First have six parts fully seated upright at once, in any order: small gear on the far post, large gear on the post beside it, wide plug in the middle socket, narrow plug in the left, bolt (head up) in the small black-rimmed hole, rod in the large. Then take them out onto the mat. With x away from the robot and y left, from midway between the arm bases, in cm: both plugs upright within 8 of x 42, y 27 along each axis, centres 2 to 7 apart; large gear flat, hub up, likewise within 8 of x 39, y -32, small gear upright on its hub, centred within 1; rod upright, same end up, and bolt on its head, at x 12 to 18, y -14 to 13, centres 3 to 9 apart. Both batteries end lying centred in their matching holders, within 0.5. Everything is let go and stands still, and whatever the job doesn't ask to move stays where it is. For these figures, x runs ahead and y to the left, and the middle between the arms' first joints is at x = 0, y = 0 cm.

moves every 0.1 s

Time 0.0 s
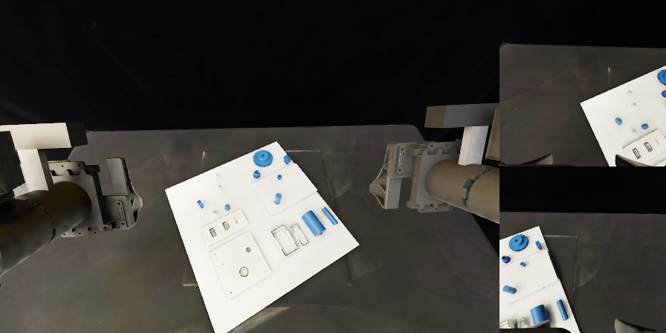C556 R566587292495568573600501506075 L442585284495567574600501505074

L499501502501496500474
L498502504501491499474
L505513509500481497486
L514525513499474495507
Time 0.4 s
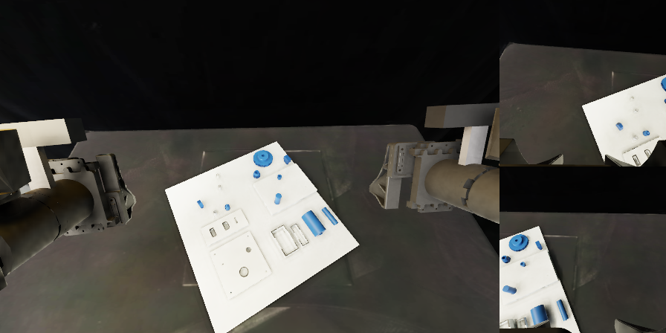C556 R566587292495568573600501506075 L444584286490566575599499513049

L529548518496467494500
L537567520492461492500
L542579519488460493500
L543579517488460495500
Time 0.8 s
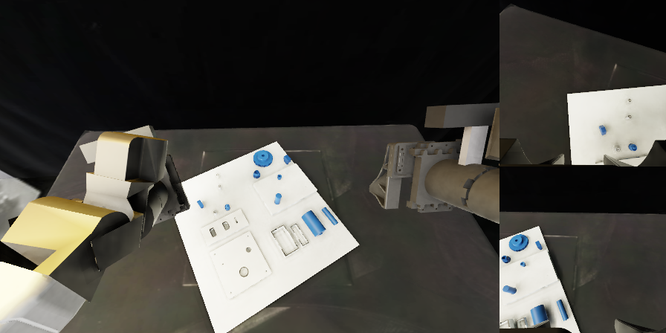C556 R566587292495568573600501506075 L460603293475574562592497540047

L535561516491466497500
L530544514494473498500
L516524509497482500500
L507515504498490501500
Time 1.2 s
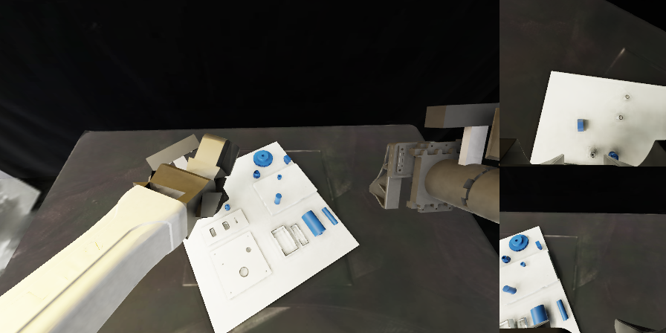C556 R566587292495568573600501506075 L472617299466579551581497559047

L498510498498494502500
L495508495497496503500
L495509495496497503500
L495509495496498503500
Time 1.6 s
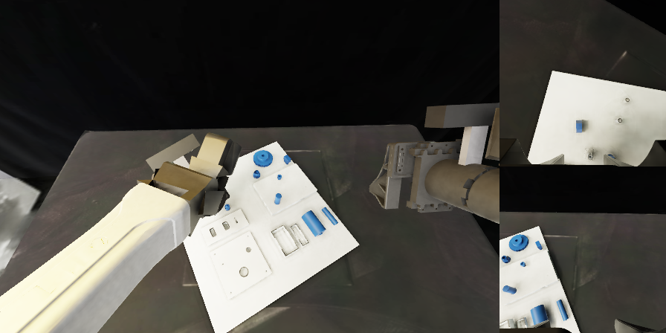C556 R566587292495568573600501506075 L472617299465578551579496561047

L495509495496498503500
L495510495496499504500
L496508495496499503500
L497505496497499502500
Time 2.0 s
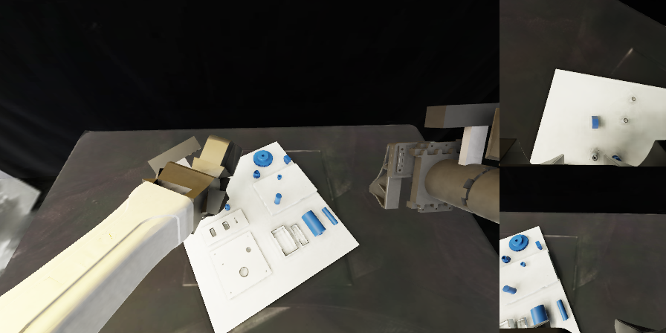C556 R566587292495568573600501506075 L471619298462579548578500562047

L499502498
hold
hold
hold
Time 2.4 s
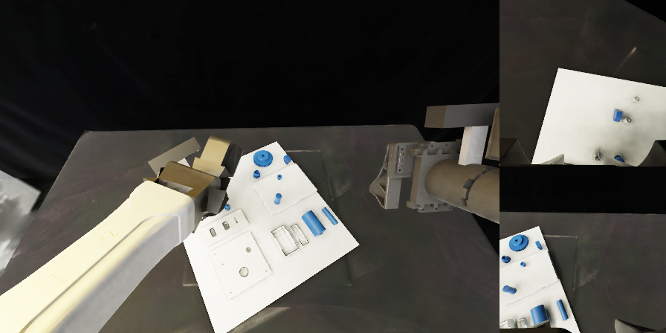C556 R566587292495568573600501506075 L470619298461579547578500563047

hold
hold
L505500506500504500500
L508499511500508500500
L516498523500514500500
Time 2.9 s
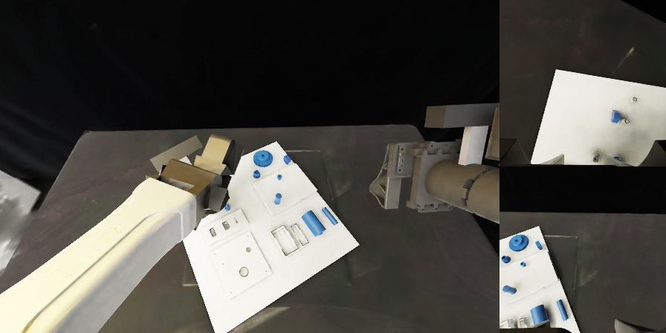C556 R566587292495568573600501506075 L471619299462579548580502561047

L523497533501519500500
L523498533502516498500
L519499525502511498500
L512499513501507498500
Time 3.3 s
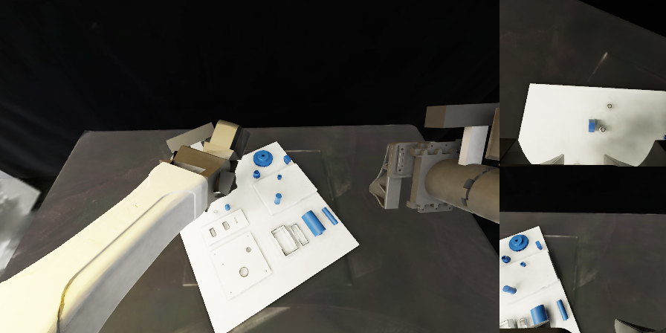C556 R566587292495568573600501506075 L476619308467578553586501551047

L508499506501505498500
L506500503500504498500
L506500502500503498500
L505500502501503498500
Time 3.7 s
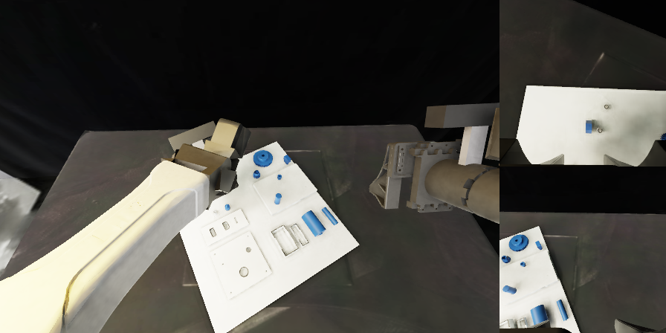C556 R566587292495568573600501506075 L476619309468578553587501550047

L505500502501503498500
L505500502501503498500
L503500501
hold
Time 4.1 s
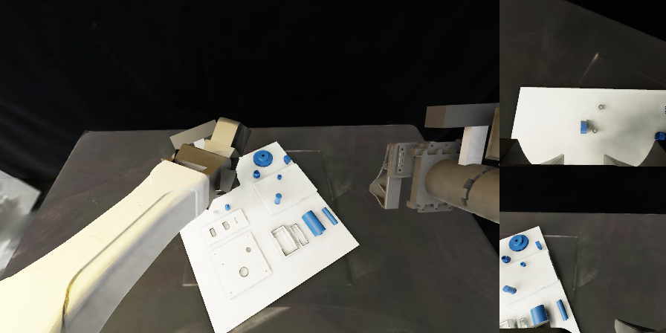C556 R566587292495568573600501506075 L477618310471578555588499548047

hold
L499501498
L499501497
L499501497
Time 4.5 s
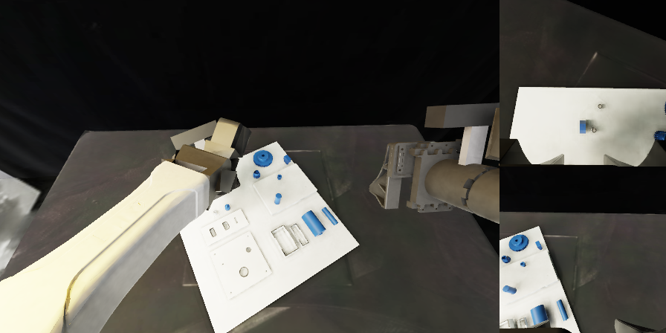C556 R566587292495568573600501506075 L478619309471579555588499548047

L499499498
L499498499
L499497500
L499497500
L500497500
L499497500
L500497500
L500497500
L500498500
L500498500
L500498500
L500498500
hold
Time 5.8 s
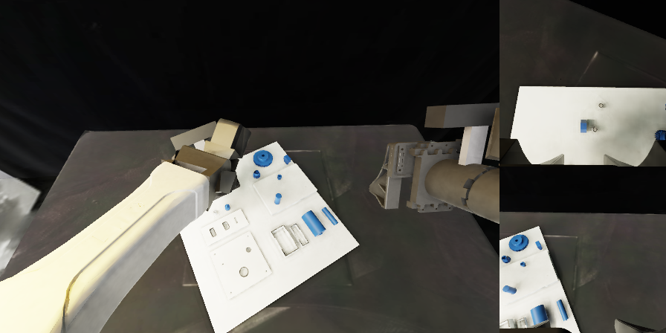C556 R566587292495568573600501506075 L477619309471579555588499547047

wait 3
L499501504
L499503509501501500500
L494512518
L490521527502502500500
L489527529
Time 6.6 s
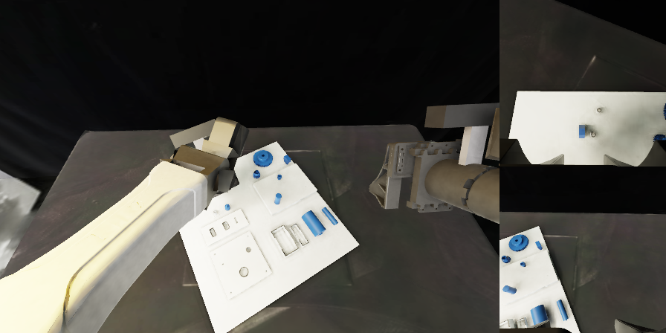C556 R566587292495568573600501506075 L476619312472577557588498547047

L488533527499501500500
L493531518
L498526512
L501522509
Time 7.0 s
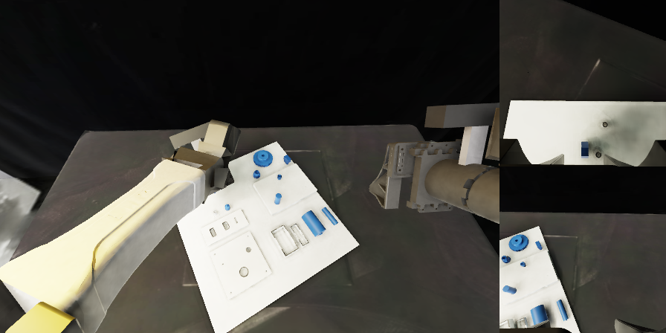C556 R566587292495568573600501506075 L474625316471578556588499547047

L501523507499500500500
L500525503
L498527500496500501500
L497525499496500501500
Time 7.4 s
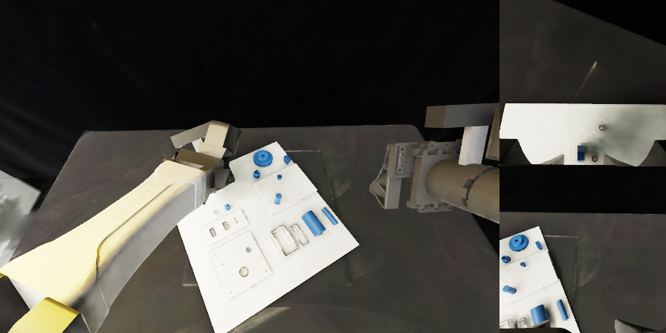C556 R566587292495568573600501506075 L474626317472577557588498547047

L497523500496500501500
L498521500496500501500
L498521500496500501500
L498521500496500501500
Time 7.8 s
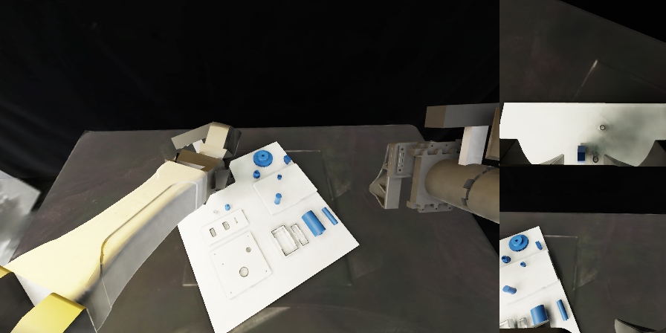C556 R566587292495568573600501506075 L474628317472577556588499547047

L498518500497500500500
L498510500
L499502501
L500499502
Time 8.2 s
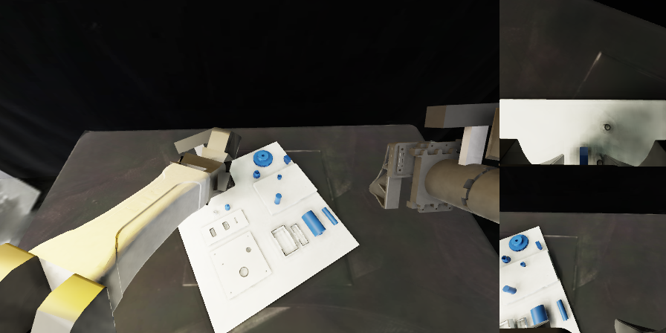C556 R566587292495568573600501506075 L473631317471579555588500547047

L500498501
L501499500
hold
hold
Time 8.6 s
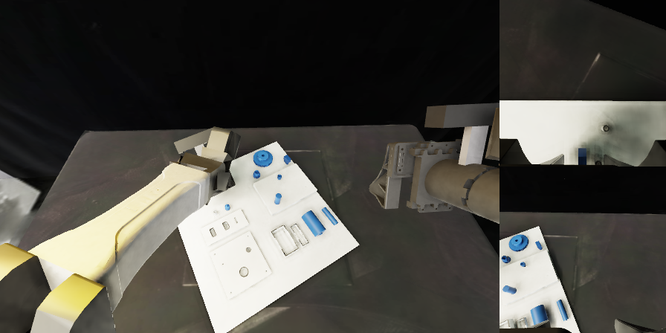C556 R566587292495568573600501506075 L474631317472579555588499547047

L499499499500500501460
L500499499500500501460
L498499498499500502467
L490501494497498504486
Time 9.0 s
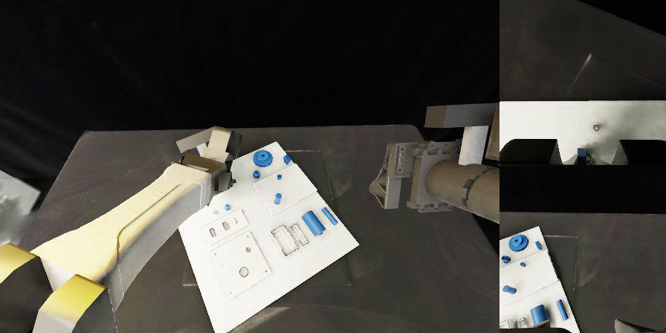C556 R566587292495568573600501506075 L476631318475578557589495545015

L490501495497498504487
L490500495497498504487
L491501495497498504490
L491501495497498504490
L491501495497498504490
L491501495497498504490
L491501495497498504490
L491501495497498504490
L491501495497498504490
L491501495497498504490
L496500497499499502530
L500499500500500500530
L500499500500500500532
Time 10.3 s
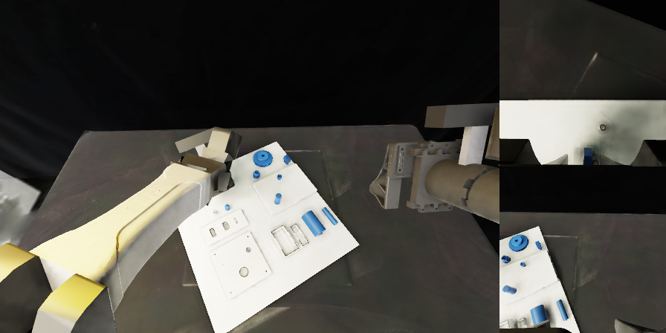C556 R566587292495568573600501506075 L474631317472579555589499546042

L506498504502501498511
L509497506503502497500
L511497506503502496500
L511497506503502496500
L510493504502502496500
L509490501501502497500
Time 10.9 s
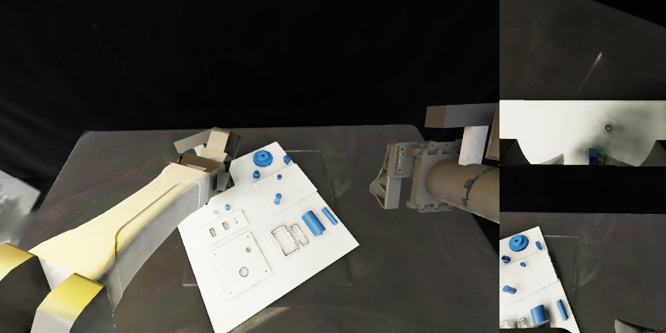C556 R566587292495568573600501506075 L473632317471579554588501547047

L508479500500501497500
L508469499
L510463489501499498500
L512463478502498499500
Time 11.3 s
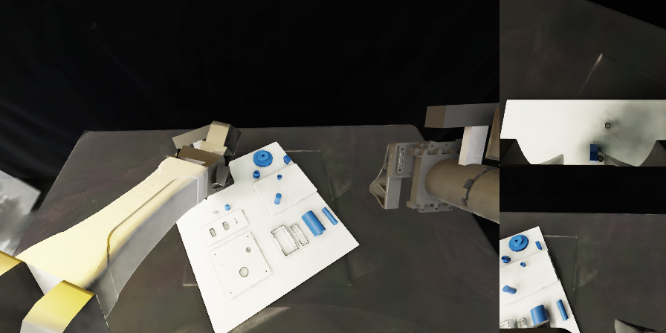C556 R566587292495568573600501506075 L473627315470580552588502547047

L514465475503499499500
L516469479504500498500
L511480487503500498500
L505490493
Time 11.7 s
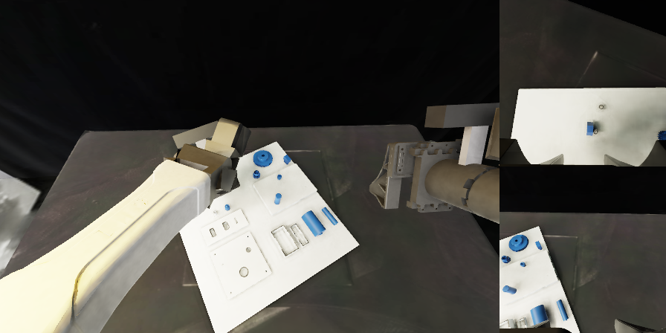C556 R566587292495568573600501506075 L477620310471579554589502546047

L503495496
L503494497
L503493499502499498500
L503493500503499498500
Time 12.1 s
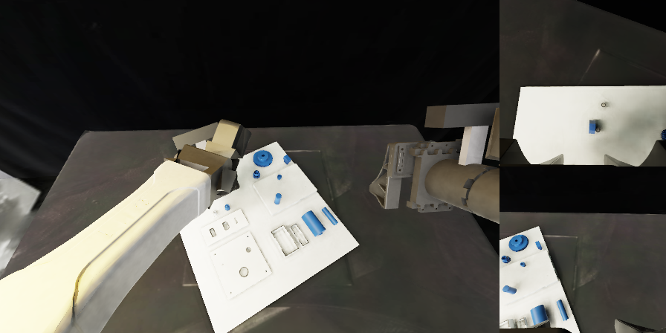C556 R566587292495568573600501506075 L477620309470579553588503547047

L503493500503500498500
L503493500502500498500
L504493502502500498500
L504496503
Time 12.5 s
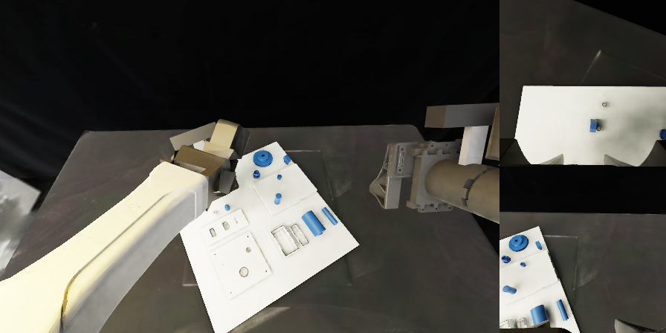C556 R566587292495568573600501506075 L476619308470579553588501547047

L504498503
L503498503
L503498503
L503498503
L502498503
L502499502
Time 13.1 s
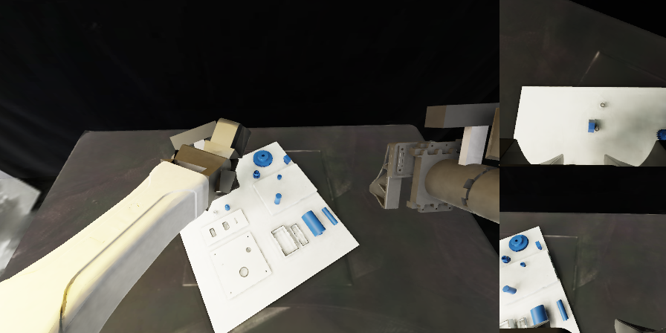C556 R566587292495568573600501506075 L477618309470579554588501547047

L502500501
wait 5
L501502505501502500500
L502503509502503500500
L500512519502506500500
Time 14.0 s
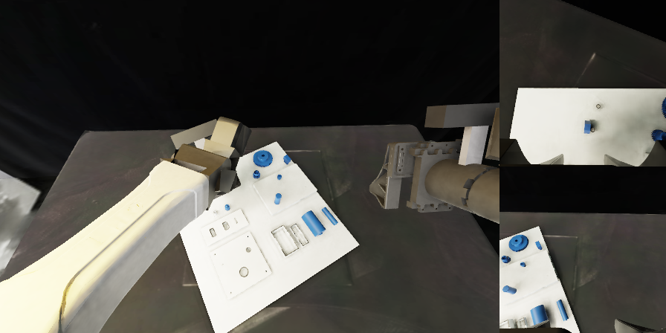C556 R566587292495568573600501506075 L478618310473578556589498546047

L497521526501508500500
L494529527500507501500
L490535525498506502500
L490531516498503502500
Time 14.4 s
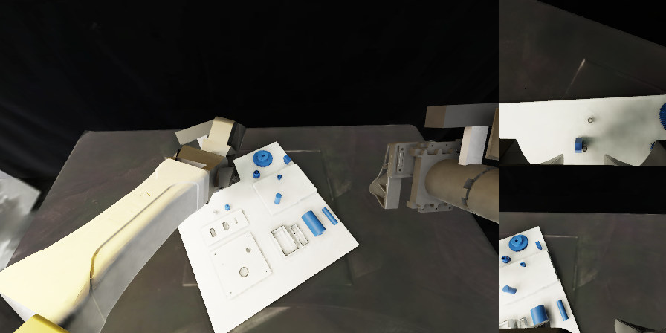C556 R566587292495568573600501506075 L478624317476578558591497541047

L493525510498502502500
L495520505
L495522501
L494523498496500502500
